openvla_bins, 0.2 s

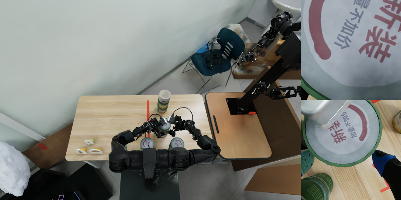R 138 199 1200, -60 16 79, 41 -78 47, 81. L 83 225 1250, 51 21 84, 43 77 -46, 83. Camera 1322, 2 -51 -86

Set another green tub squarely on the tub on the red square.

128 133 137 128 128 128 178 128 133 137 128 128 128 165
